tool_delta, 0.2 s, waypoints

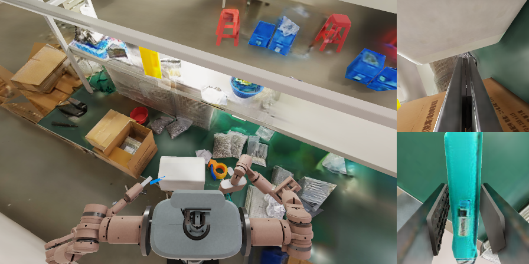R 222 1329 410, -5 100 -4, 97 6 25, 27. L -278 1338 505, 61 18 77, -30 95 1, 0. Camera 1442, 2 84 55, 100 -3 0

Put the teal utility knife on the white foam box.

R531474447505503507473 L500500500500500500500
